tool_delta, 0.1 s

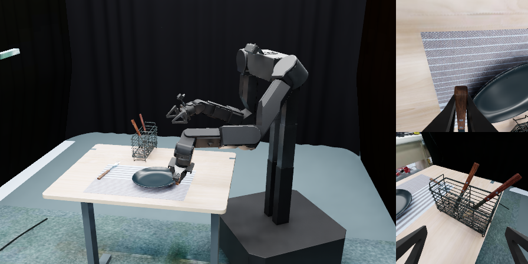R -143 646 1976, -88 32 -35, -37 1 93, 99. L -85 772 1502, -18 96 20, -96 -21 16, 13. Camera 829, 0 34 94, 100 0 0

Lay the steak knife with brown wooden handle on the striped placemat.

R500500500500500500499 L500499507500500500487
